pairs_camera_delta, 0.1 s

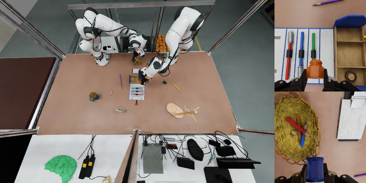R -59 -443 1131, -36 32 87, -3 93 -35, 32. L 51 -108 972, -32 30 90, 3 -94 33, 32. Camera 1039, -2 -33 -94

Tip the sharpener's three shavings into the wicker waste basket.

R: position x=-45 y=+35 z=-21 rotation rx=-3.3 ry=+6.6 rz=-5.0 grip=-32 | L: position x=+0 y=+0 z=+0 grip=-32
